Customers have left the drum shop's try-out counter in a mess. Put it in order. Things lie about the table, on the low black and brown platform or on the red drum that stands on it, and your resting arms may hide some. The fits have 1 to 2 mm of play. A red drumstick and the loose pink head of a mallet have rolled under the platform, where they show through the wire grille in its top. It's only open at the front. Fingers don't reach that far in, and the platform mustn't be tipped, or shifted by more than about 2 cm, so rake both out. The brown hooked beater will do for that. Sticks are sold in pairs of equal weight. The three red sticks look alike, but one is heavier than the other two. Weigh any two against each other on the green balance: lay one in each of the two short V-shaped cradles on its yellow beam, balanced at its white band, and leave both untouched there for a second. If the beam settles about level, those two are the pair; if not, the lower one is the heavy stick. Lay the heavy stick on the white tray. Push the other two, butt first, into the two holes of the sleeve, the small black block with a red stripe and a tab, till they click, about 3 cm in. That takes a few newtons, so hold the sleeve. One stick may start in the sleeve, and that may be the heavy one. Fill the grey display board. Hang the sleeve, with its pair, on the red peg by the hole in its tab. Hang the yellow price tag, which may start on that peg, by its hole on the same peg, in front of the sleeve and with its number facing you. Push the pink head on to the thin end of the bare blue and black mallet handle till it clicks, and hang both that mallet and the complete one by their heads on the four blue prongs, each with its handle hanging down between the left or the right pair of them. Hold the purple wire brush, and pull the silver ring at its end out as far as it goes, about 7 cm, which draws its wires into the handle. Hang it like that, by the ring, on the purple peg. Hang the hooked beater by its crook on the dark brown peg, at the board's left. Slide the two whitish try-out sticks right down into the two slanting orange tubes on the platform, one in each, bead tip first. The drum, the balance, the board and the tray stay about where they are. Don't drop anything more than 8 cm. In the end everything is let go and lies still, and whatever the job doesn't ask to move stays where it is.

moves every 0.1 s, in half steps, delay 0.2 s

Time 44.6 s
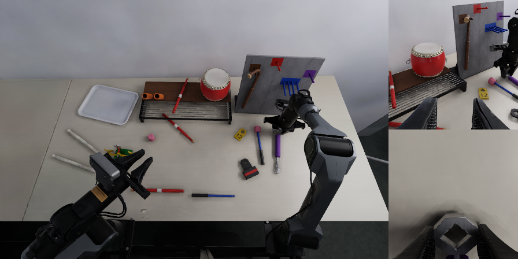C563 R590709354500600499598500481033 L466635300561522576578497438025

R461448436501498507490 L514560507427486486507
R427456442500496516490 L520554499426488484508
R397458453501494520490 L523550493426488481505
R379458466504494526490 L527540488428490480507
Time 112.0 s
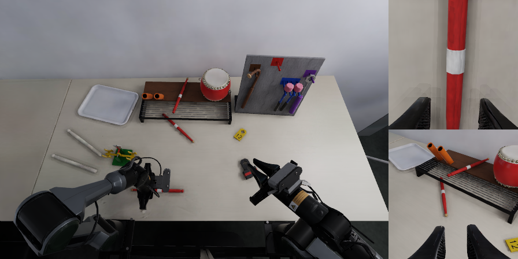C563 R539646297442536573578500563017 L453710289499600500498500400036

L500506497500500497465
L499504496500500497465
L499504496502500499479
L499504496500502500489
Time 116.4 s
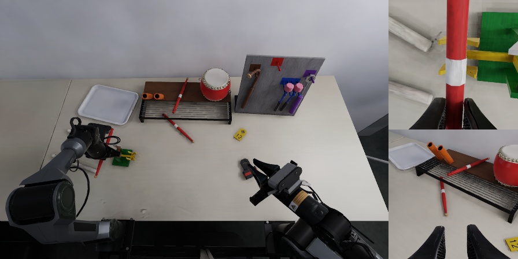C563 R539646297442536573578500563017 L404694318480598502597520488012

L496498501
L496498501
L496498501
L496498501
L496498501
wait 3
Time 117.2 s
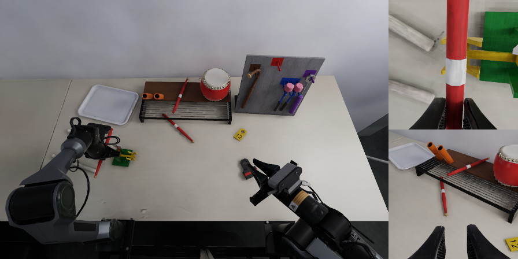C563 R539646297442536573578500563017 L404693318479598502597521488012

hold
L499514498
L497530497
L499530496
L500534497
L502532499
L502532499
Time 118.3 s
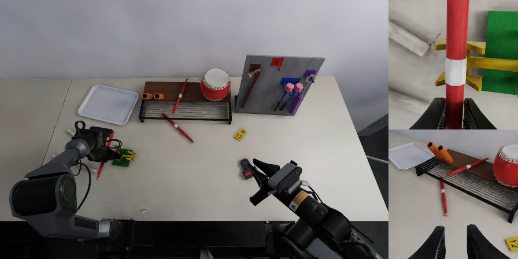C563 R539646297442536573578500563017 L403700318479598502597521489012

L507522496
L507520496
L506514498
L506510498
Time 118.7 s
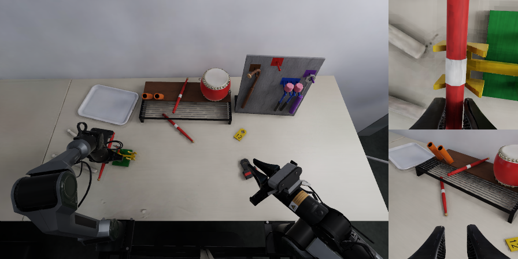C563 R539646297442536573578500563017 L403703318479598502597521490012

L506508498498500501514
L506508498498500501514
L507508496500502500511
L507506496
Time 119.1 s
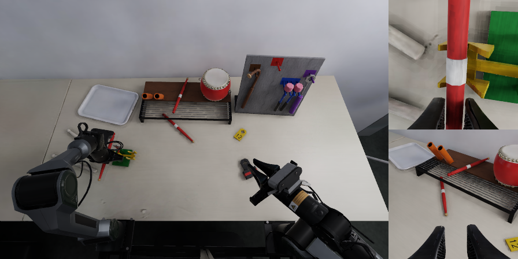C563 R539646297442536573578500563017 L403703318478598502597522491024

L507506496
L507506496
L506504498
L506504498
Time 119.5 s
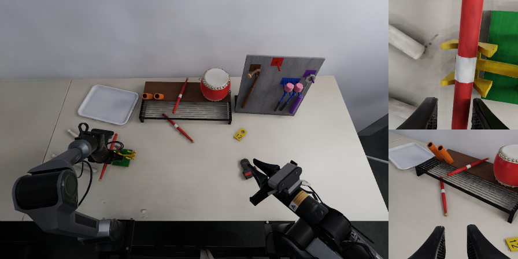C563 R539646297442536573578500563017 L403704318478598502597522491025

L506504498
L506504498
L506504498
L506504498
L506504498
L504502499
hold
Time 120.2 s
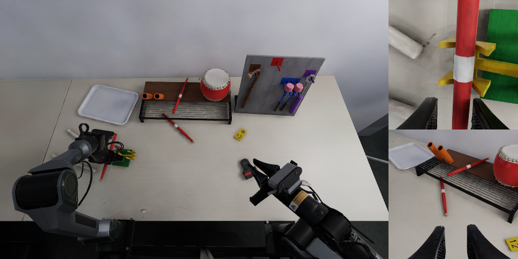C563 R539646297442536573578500563017 L403704317478598502597522490025

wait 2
L503488500
L506474500
L507452499
L510434499
L522426495499494498500
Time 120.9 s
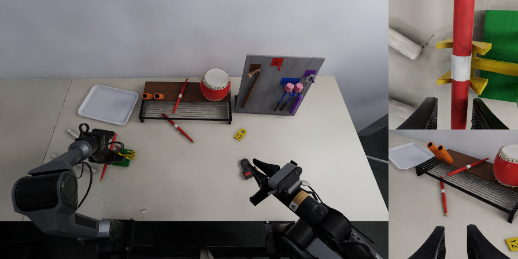C563 R539646297442536573578500563017 L404702318478597503597522489025

L532428491500490497500
L562440484506478495514
L588452480510466494514
L607472496513456491508
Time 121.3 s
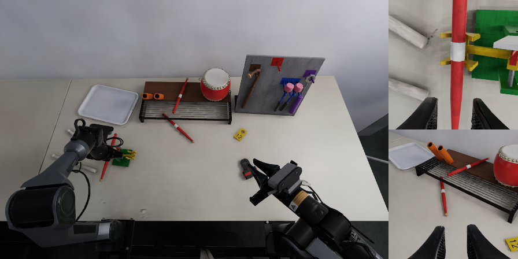C563 R539646297442536573578500563017 L409691317478597504597522491031

L614488508513452491500
L618502531516450491500
L620510548516450491500
L617516558516450491500
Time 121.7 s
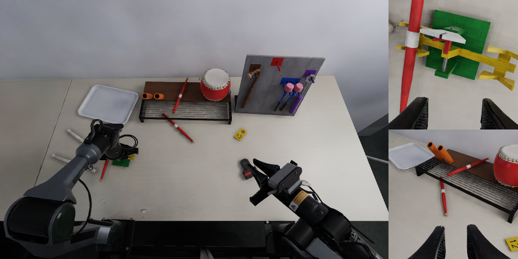C563 R539646297442536573578500563017 L427688318480598508597518514039

L617518560516450491500
L618518562516450491500
L620518564518452490500
L618516565519452492500
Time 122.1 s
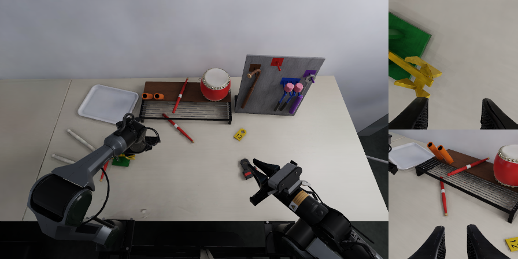C563 R539646297442536573578500563017 L447691327482598511591513540039

L617516563518452493500
L598512556516458494500
L577510544512466495500
L547506528507474499500
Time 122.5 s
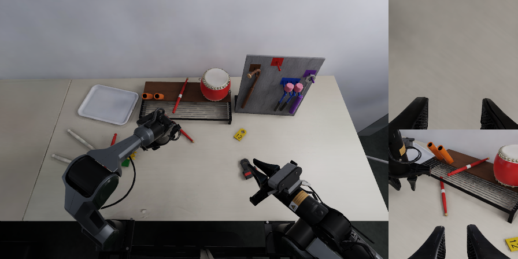C563 R539646297442536573578500563017 L467695338484597517579502562039

L531502518503482500500
L513500510501488502500
L504498505500494503500
hold
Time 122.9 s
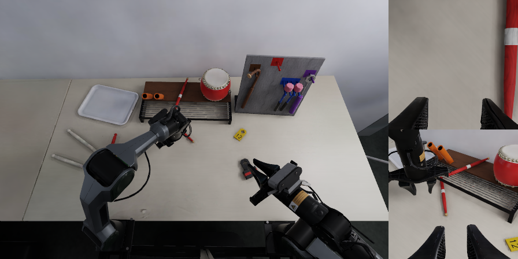C563 R539646297442536573578500563017 L474696342483597518572499570039

L496496501
L496496501
L496496501
L496496501
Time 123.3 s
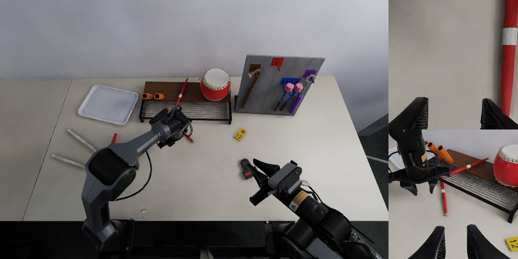C563 R539646297442536573578500563017 L474696342483597518571499570039

L496496501
hold
hold
hold
hold
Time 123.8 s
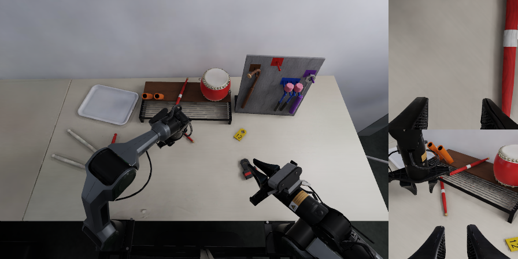C563 R539646297442536573578500563017 L474696342482597518571500571039

hold
L510512521
L519524541
L524534556
L524536559
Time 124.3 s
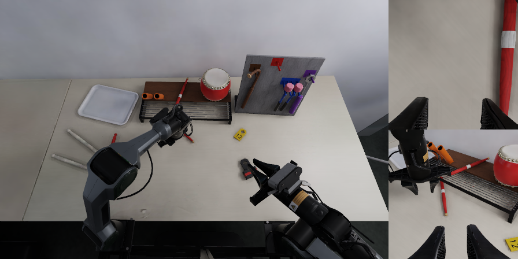C563 R539646297442536573578500563017 L475697344482597518571500571039

L520536557
L517534557
L508536540
L501536526
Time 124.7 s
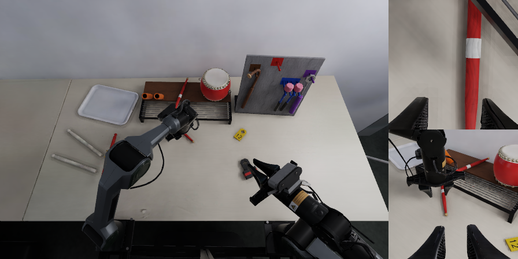C563 R539646297442536573578500563017 L480704354481597518571500571039

L495534512
L496532511
L499520511
L498510510
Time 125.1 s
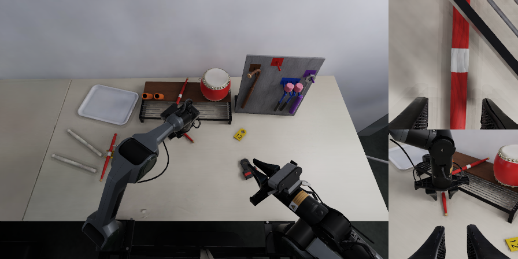C563 R539646297442536573578500563017 L480710356480597516571503571039

L498502507503502497461
L498500507503502497461
L497500505503500497476
L497500505502500499489
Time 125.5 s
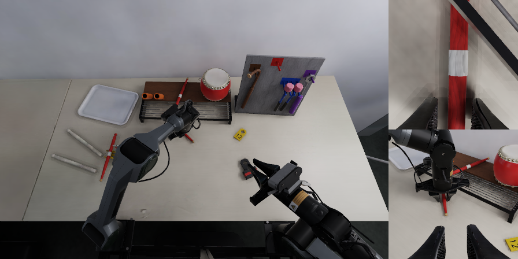C563 R539646297442536573578500563017 L480711356480597517571502571013

L495500504502500499489
L495500504502500499489
L495500494
L496500483
L496498464
L496496449
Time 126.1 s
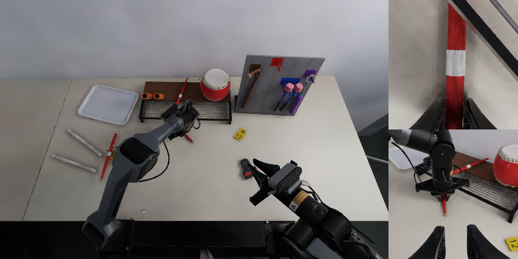C563 R539646297442536573578500563017 L480711356481597517571502571012

L499494438
L504492436
L505472454
L505454469503502495490
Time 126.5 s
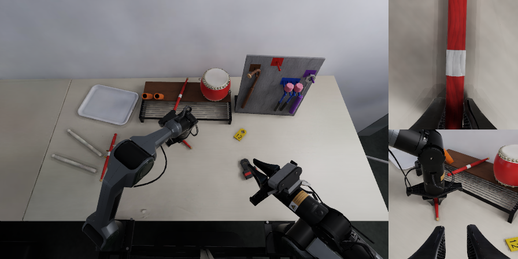C563 R539646297442536573578500563017 L478711346479597516570504571012

L491436487502508496490
L475428490499512496490
L442436484492526497490
L411446479489536496490
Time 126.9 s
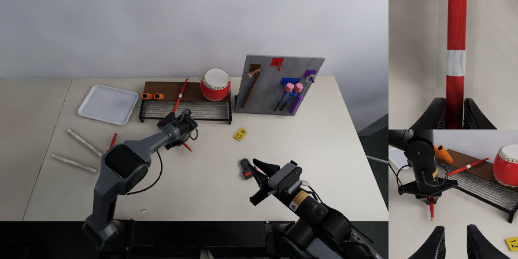C563 R539646297442536573578500563017 L479703343482596519573500569012

L388458470488546495490
L382464466491552492490
L390470460497556490490
L397472456501558492490
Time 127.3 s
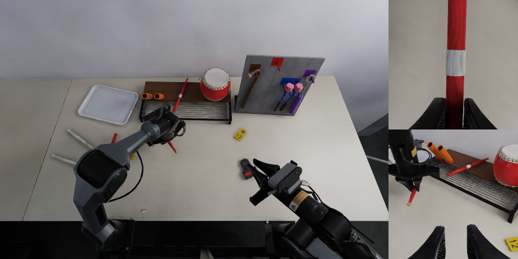C563 R539646297442536573578500563017 L461694338486598514586505551012

L403480448505556493490
L408484442508556494490
L414490436512554495490
L420494434514554498490
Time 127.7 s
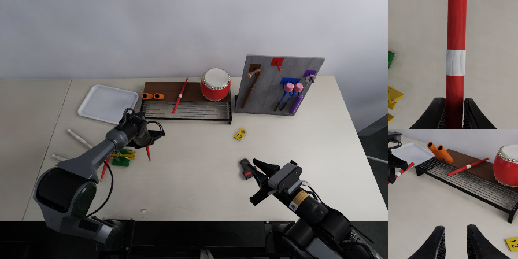C563 R539646297442536573578500563017 L444691329494599516597502522012

L438498443516544500490
L454500452514536501490
L471500469513524500490
L482500482510516499490
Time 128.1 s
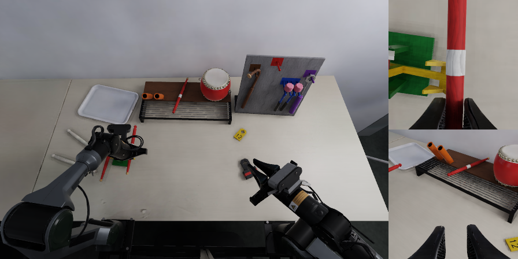C563 R539646297442536573578500563017 L432690318500598521600501495012

L492498494509508498490
L498498501509504498490
L501498504506500498490
L501498504506498498490
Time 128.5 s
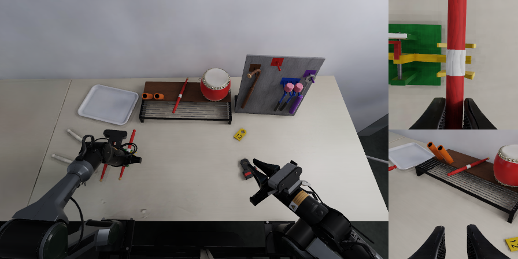C563 R539646297442536573578500563017 L430690315501597523599502488012

L501498504506498498490
L501498504
L501498504
L501498504
L501498504
hold
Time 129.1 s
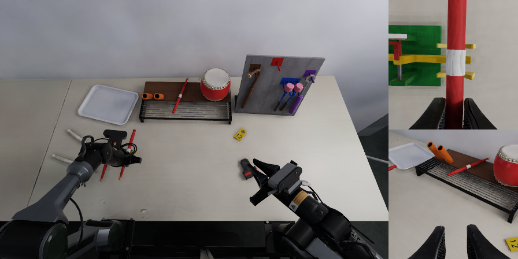C563 R539646297442536573578500563017 L430690315501597524599502488012

hold
hold
hold
hold
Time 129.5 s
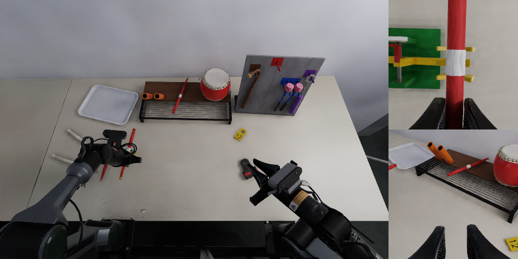C563 R539646297442536573578500563017 L430690316502597526599501489012

L497516497
L496532493
L496528493
L499532496
L500532500
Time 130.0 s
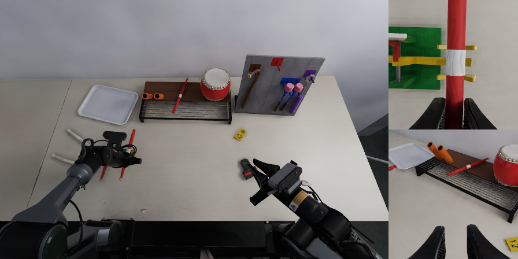C563 R539646297442536573578500563017 L430693315502596526599501489012

L500532500
L500526500
L500522500
L500522500
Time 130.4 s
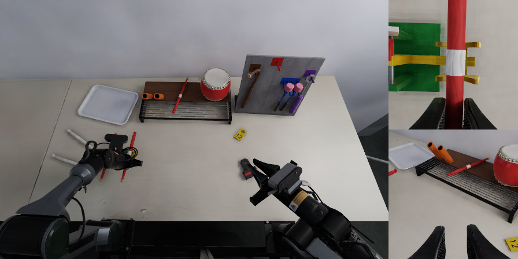C563 R539646297442536573578500563017 L429697315502596527599501489012

L500524500
L499520498
L499518498
L499518498
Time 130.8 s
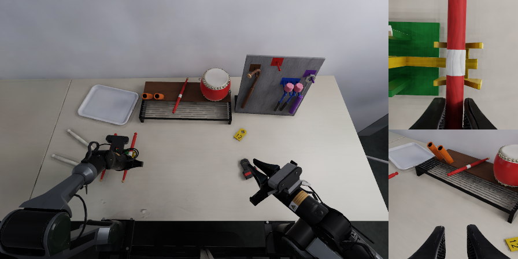C563 R539646297442536573578500563017 L429699315502596527599501489012

L500514497
L500512497
L500508497497500500514
L500508497497500500514
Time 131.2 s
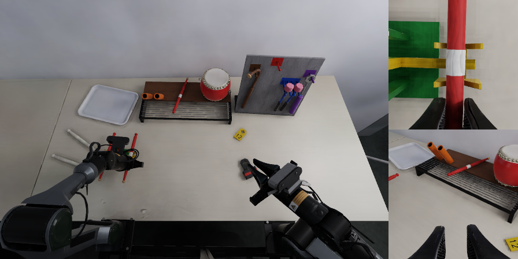C563 R539646297442536573578500563017 L429701315502596527599501489012

L500506497497500500511
L499506496
L499508496
L499508496
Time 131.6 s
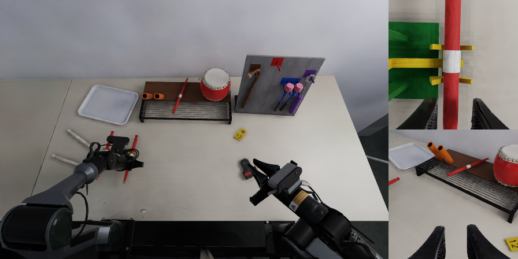C563 R539646297442536573578500563017 L429701315502596527599501489025

L500506497
L500508494
L500508494
L500508494
L500506497
L500506497
L500504497
L500504497
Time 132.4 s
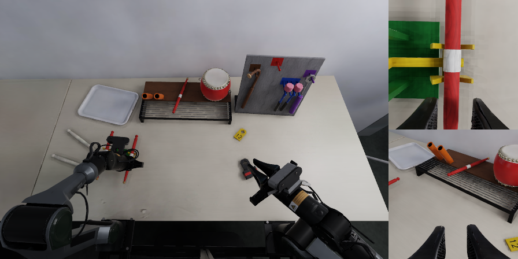C563 R539646297442536573578500563017 L429701315502596527599501489025

L500504497
L500504497
L500504497
L500504497
L500504497
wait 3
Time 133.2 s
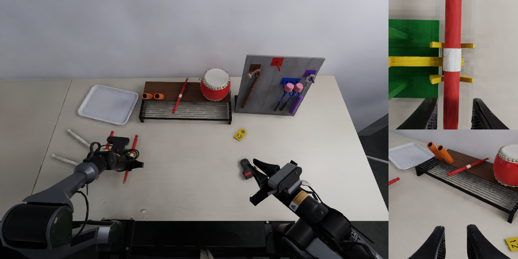C563 R539646297442536573578500563017 L429702315502596526599501489025

R504514505493502495500 L500476494
R508526506485504492500 L499450490
R516558513468506480509 L498430486
R523582517451508473509 L497420487
R523596517442508468520 L497434490
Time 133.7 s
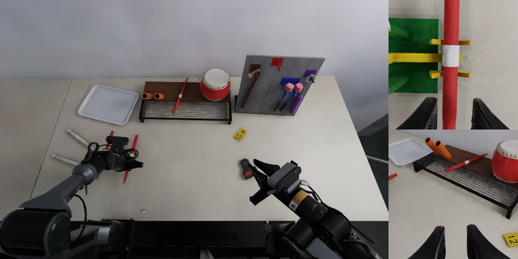C563 R541650298446543572580500560020 L430696313503597525599500488025

R521598516439508468515 L495450494
R524598516439510465522 L496470498
R530598519440512464516 L497482500
R532598520440514464523 L497488503
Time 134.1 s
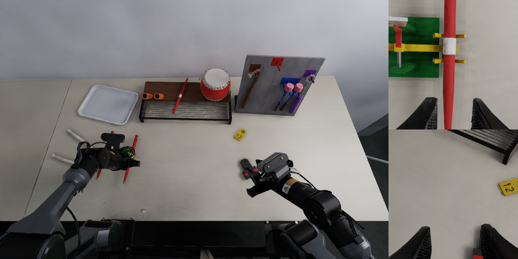C563 R545666301460574554583505556047 L430689312503597525599500488025

R534596518440514464516 L497488503
R533596517440514464520 L497488503
R533596517439514462513 L497490503
R530584514447512469507 L497490505
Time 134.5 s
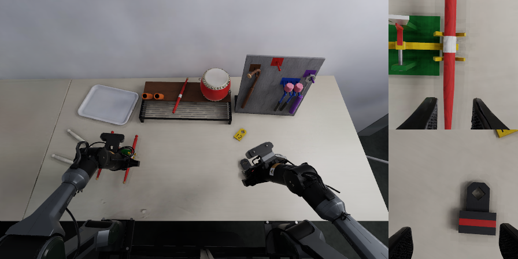C563 R550683304480594527587504548076 L430688312503597525599500489025

R526566512457510474500 L497490505
R519544507469508482500 L495490504
R514530504478506487500 L497490505
R510516499488504492500 L497490505
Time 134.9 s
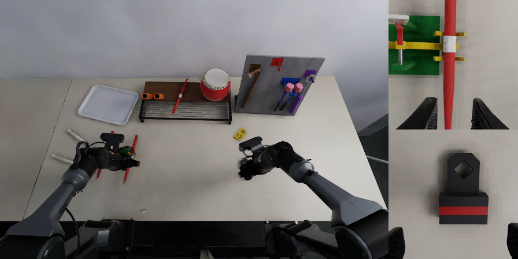C563 R553695306496600504590502543082 L430688312503597525599500489025

R509510498493502495500 L497490505
R506504498495502497500 L497490503
R506504498495502497500 L497490503
R506504498 L497490503
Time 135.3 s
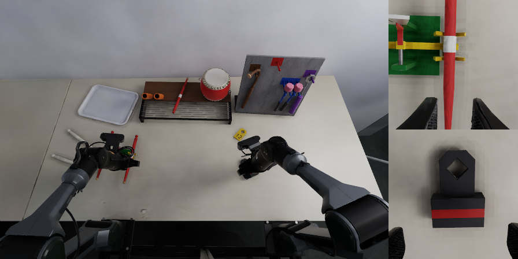C563 R554697306499600500591501542082 L430688312503597525599500489025

R504504499 L497492503
R503502497 L497492503
R503502497 L497492503
R503502497 L497494503
R503502497 L497494503
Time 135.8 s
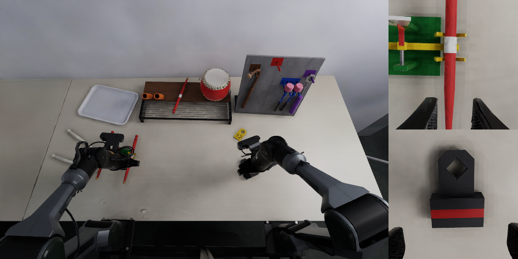C563 R554697306499600500591501542082 L429688312503597525599500488025

R503502497 L498494501
R503504497 L500494503
R503504497 L500494503
R503502497 L497494503
R503504497 L497492503
R503502497 L500494503
R503502497 L500494503
R503504497 L500494503
R503504497 L497494503
R503502497 L497494503
R503502497 L500494503
R503504497 L498494501
R503504497 L498494501
R503502497 L498494501
R503502497 L498494501
R503504497 L498494501
R503504497 L498496501
R503504497
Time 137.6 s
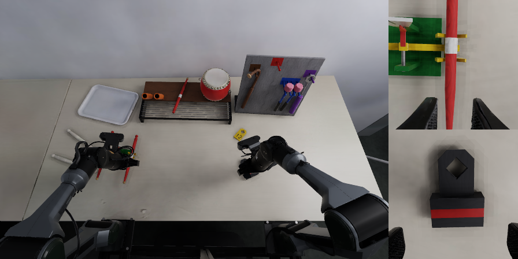C563 R554697306499600500591501542082 L429687312502597526599500489025

R503502497
R503502497
R503502497
R503502497
L499526498
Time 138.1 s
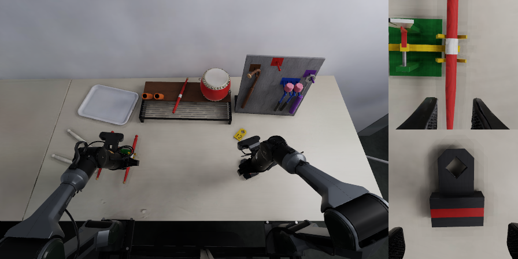C563 R554697306499600499591501542082 L429687312502597526599501489025

L496550498
L497546497
L497552497
L499552498
L499554498
